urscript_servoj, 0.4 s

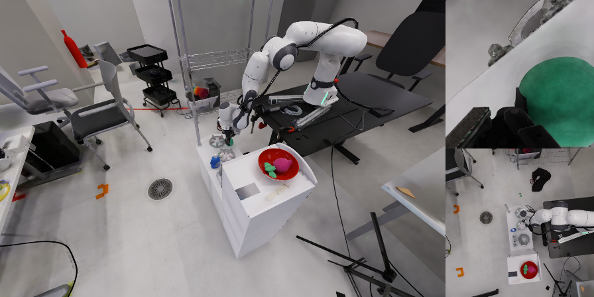R joints -9 82 -5 -84 9 159 16, 524 -150 45, -14 0 -99, 57 82 -8, 54. Camera 911 675 951, -25 -63 -73, -93 37 0
servoj([-0.1657, 1.4316, -0.0920, -1.4708, 0.1485, 2.7776, 0.2814])
rq_move(99)

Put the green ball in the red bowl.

servoj([-0.0914, 1.0681, -0.1005, -1.8479, 0.1526, 2.7935, 0.3000])
rq_move(215)
